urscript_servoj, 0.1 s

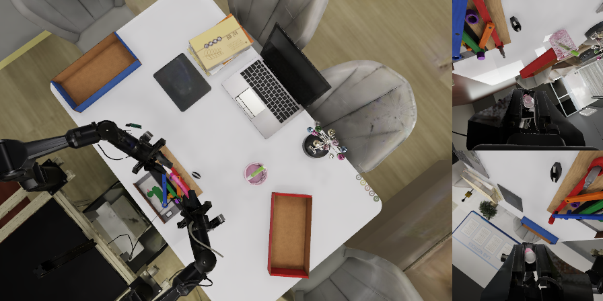R joints -4 100 -67 75 58 31, 392 -122 179, 33 83 -45, -82 1 -58, 12. L joints -19 112 -81 -71 54 -54, 392 1 181, 24 -84 -48, 90 0 44, 13. Camera 533 -142 1063, 6 7 -100, 77 -64 0
servoj([-0.0633, 1.7480, -1.1701, 1.3131, 1.0188, 0.5445]) # right
rq_move(220) # right
servoj([-0.3279, 1.9567, -1.4149, -1.2413, 0.9349, -0.9441]) # left
rq_move(218) # left

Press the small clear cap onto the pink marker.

servoj([-0.0336, 1.7500, -1.1704, 1.3319, 1.0530, 0.5501]) # right
rq_move(255) # right
servoj([-0.3806, 1.9691, -1.4373, -1.2712, 0.9324, -0.9647]) # left
rq_move(255) # left
